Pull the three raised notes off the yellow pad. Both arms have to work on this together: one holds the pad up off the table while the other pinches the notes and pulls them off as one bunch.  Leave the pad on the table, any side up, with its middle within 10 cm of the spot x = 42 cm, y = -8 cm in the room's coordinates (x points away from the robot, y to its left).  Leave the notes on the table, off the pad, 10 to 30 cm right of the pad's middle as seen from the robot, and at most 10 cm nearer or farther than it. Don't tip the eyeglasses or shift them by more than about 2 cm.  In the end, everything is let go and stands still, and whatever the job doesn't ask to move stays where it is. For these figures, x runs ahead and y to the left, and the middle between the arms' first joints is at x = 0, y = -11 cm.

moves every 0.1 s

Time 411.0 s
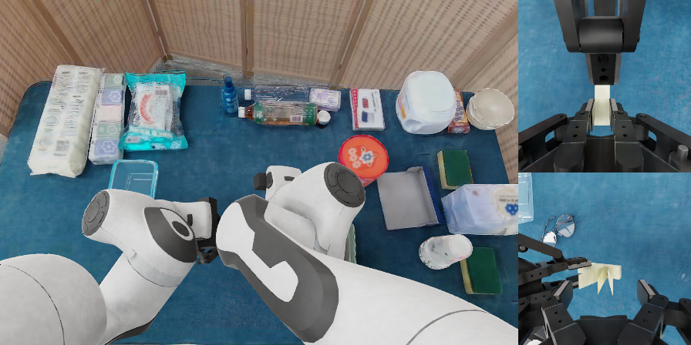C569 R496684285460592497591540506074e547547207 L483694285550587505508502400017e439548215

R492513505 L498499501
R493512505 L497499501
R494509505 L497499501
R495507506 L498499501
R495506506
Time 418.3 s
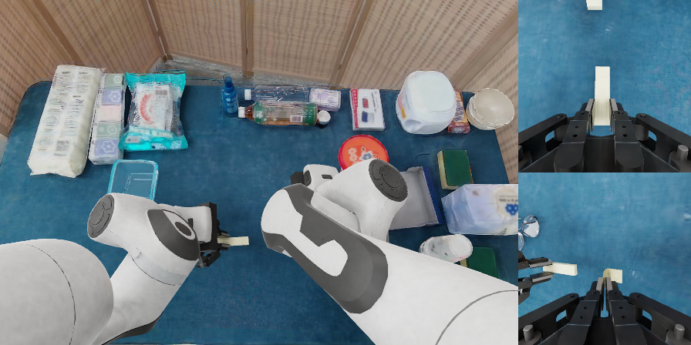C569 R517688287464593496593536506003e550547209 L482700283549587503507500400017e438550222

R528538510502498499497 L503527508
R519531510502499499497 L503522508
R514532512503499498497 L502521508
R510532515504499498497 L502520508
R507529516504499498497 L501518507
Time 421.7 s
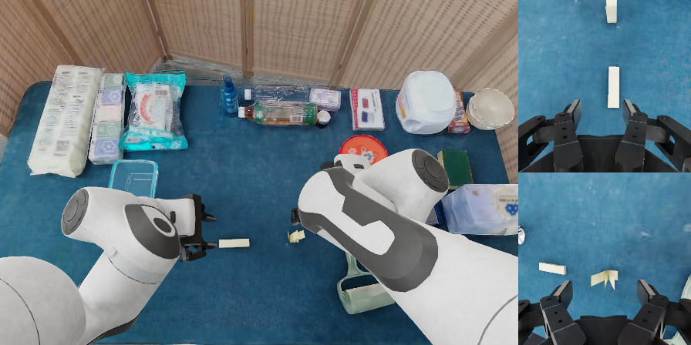C569 R530686293464593500593535509074e554547208 L475692287548587508508504400048e438547213

R502502489497501498500 L496501489495500499500
R502502491497501498500 L497501491495500499500
R502500493 L496500493496500499500
R501499495 L496499496
R500498498 L497499499
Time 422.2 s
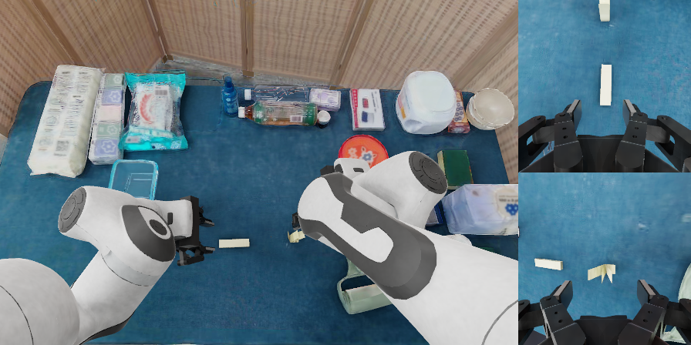C569 R531687290466594497594534507074e554547208 L474693284549587504508500400048e438547213

R499498499
hold
hold
hold
hold
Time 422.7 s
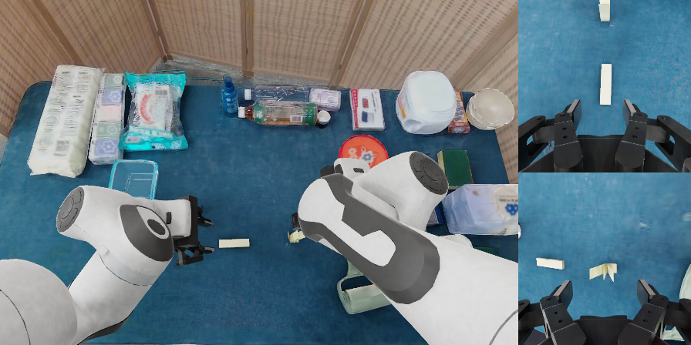C569 R531686290466594497594534507074e555546207 L474693284549587504508500400048e438547212

hold
hold
hold
hold
hold
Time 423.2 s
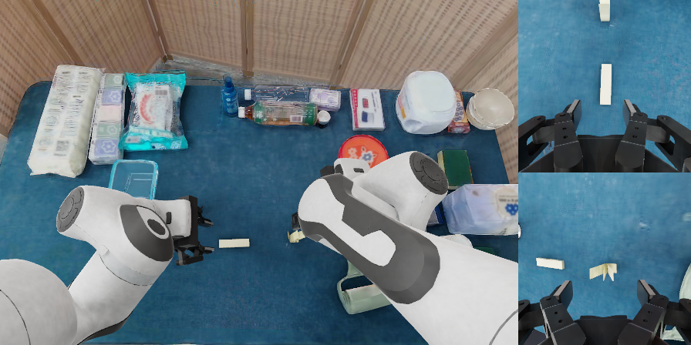C569 R531686290466594497594534507074e555546207 L474693284549587504508500400048e438547212

hold
hold
hold
hold
hold
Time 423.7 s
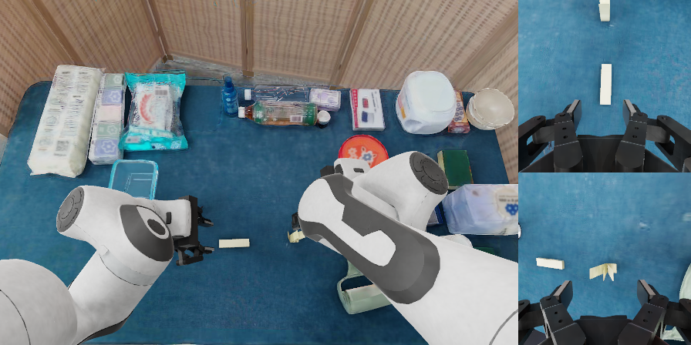C569 R531686290466594497594534507074e555546207 L474693284549587504508500400048e438547212

done
